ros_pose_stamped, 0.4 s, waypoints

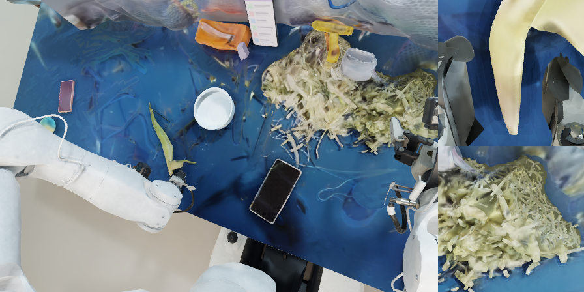R 463 -245 240, 82 11 -56, 14 -99 0, 120. L 192 319 20, 12 40 -91, 96 -29 0, 35. Camera 333 -126 775, 0 41 -91, 26 -88 -40
right_pose: {position: {x: 0.4634, y: -0.2451, z: 0.2404}, orientation: {x: -0.880, y: -0.063, z: -0.470, w: 0.031}}
right_gripper: {position: 0.1202}
left_pose: {position: {x: 0.1918, y: 0.3194, z: 0.0198}, orientation: {x: -0.783, y: -0.584, z: -0.172, w: 0.127}}
left_gripper: {position: 0.0347}

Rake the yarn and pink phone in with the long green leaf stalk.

left_pose: {position: {x: 0.1917, y: 0.3227, z: 0.0138}, orientation: {x: -0.784, y: -0.583, z: -0.172, w: 0.128}}
left_gripper: {position: 0.0342}
